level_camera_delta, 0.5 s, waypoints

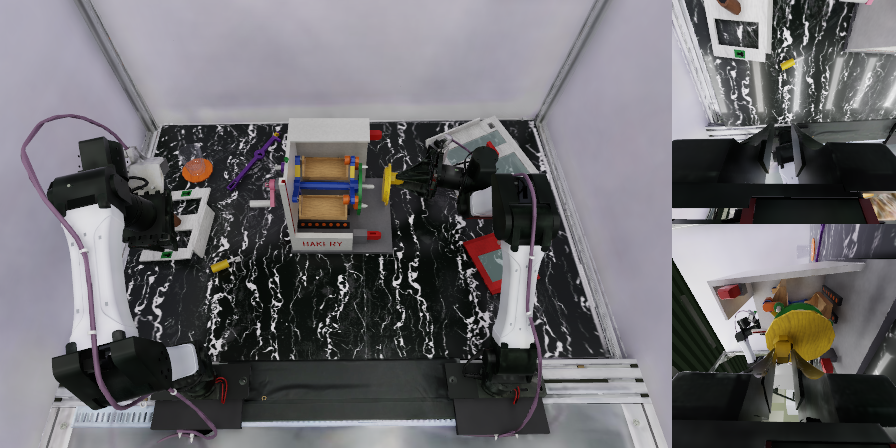R 146 832 628, -97 -1 23, -3 99 -10, 21. L -334 714 393, 9 93 36, 99 -11 2, 26. Camera 959, -1 86 52, 100 1 0

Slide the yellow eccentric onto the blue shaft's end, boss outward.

R488502482508495499479 L500500500501501500499
